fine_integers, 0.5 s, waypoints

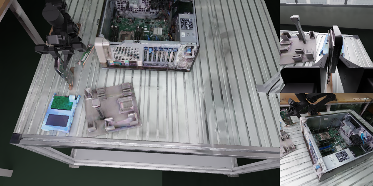R 182 -157 121, 64 -62 -45, -70 -72 -1, 13. Camera 710 -277 749, -31 34 -89, 74 67 0
18237,-15700,12142,22113,-9002,13654,1317

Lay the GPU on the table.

18241,-15766,11487,22080,-9003,13678,0
